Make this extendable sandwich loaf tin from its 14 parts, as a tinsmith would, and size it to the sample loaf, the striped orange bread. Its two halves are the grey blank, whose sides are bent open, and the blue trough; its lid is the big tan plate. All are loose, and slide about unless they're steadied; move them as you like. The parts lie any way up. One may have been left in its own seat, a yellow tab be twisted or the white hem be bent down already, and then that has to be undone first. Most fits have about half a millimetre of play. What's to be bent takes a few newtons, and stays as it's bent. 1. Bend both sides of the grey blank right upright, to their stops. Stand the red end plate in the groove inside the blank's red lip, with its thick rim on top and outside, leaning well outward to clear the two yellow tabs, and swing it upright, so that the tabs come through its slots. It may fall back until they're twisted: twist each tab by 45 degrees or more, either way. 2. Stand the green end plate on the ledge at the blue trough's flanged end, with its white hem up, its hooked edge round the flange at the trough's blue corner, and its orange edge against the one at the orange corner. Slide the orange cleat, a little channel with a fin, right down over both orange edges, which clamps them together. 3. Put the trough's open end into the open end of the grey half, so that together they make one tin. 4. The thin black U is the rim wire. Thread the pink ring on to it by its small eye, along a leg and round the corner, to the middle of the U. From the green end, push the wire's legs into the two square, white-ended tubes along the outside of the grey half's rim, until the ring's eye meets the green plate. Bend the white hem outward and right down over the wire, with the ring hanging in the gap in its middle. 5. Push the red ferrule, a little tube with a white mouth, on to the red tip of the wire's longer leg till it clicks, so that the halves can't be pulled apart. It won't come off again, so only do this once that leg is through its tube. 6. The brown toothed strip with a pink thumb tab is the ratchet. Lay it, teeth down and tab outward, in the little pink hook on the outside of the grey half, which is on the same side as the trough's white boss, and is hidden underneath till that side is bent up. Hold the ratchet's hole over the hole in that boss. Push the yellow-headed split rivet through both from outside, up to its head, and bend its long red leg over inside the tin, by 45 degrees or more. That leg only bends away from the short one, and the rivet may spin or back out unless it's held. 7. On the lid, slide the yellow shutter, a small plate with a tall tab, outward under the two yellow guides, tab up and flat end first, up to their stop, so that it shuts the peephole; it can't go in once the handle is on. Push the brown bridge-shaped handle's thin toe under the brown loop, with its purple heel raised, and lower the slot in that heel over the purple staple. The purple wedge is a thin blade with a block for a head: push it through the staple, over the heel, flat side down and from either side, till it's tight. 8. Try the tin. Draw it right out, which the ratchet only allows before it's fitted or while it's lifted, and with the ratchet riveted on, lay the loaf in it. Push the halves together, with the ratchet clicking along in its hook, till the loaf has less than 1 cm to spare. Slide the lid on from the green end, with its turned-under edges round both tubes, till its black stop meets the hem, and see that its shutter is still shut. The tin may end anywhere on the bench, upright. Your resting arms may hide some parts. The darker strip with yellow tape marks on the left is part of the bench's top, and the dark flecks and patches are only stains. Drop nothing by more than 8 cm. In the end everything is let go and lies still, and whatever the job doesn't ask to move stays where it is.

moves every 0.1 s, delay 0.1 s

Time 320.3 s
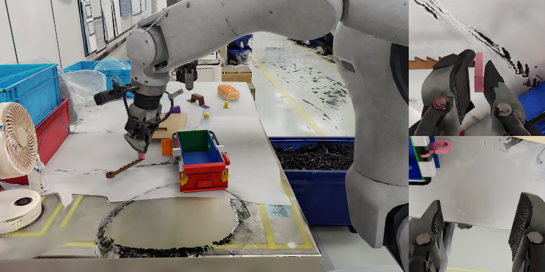C522 R488560486498600501482498598063e554472519 L463588440479597514558501581007e540500393

L507497472500505500494
L510500470500507500494
L510501462500507500494e506495463
L505500477500504500494e504500475
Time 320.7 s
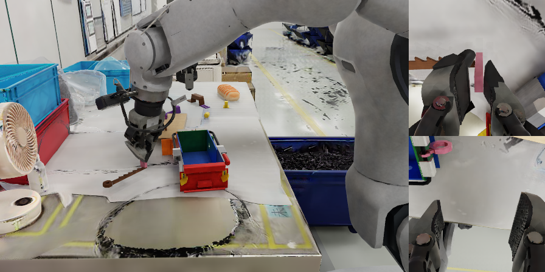C522 R488560486498600501482498598063e554472519 L466588427480597515566502575007e541495383

L506500480501504500494
L510501475501507500494
L510501462500506500494
L505500477500503500494
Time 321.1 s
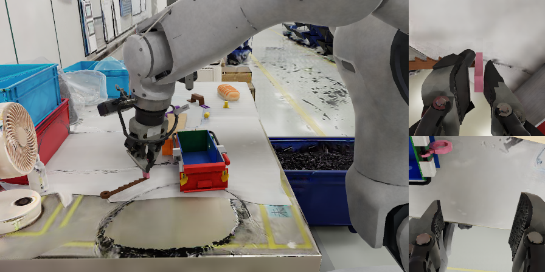C522 R488560486498600501482498598063e554472519 L469588416482597517572501570007e543494373

L505502481500503500494
L506503480500505500494
L506503475500504500494e507504479
L505501481500504501494e506504481
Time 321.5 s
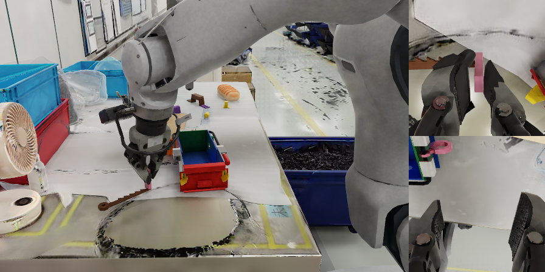C522 R488560486498600501482498598063e554472519 L471589408483597518576501565007e546493367

L504501488
L502505495
L500507498
L500509498
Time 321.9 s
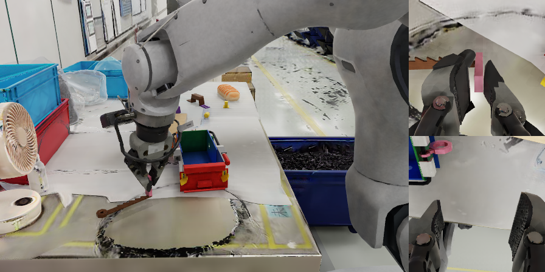C522 R488560486498600501482498598063e554472519 L472591405483597519577501563007e547494363

L500508498
L500507498
L499507498500501500494
L499507498
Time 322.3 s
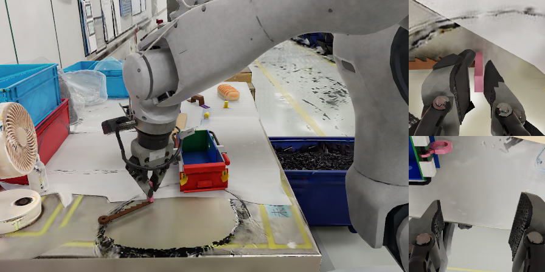C522 R488560486498600501482498598063e554472519 L473594404483597519578501563007e546496363

L499505499
hold
hold
hold
